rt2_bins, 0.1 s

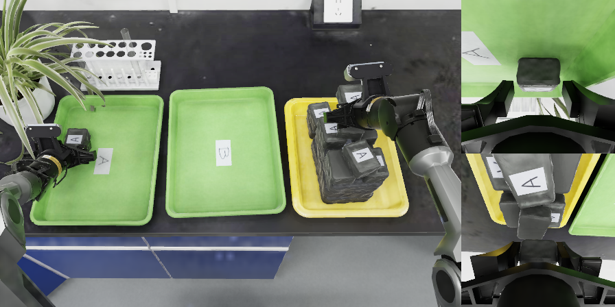R 443 -239 219, 58 5 -82, -12 99 -2, 53. L 453 419 44, 76 2 -65, -2 100 0, 62. Camera -25 6 896, 48 1 -88, 2 -100 -1

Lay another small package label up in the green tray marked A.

0 131 136 127 121 125 140 219 126 120 132 131 126 118 71
